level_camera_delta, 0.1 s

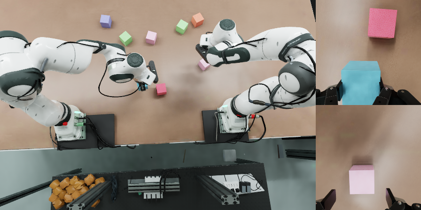R 320 1126 531, 0 100 0, -58 0 81, 89. L -92 1123 361, 2 100 1, 23 1 -97, 59. Camera 1242, 0 98 20, 100 0 0

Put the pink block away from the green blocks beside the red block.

R500500500 L519496485499507502461
